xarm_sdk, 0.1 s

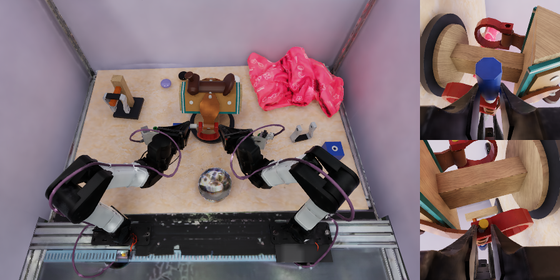R 345 -51 125, 93 25 -25, -26 2 -96, 20. L 356 83 131, 95 -20 -25, 25 -3 97, 22. Camera -161 -26 951, 49 2 -87, 0 -100 -3
right.set_servo_cartesian([344.6, -51.1, 125.3, -104.4, 4.9, -76.0])
right.set_gripper_position(188)
left.set_servo_cartesian([356.1, 83.4, 131.2, 104.5, 1.3, 78.3])
left.set_gripper_position(206)

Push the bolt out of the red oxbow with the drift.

right.set_servo_cartesian([349.7, -56.3, 125.2, -104.0, 4.8, -77.4])
right.set_gripper_position(197)
left.set_servo_cartesian([358.5, 80.6, 129.5, 104.8, 1.7, 77.1])
left.set_gripper_position(83)
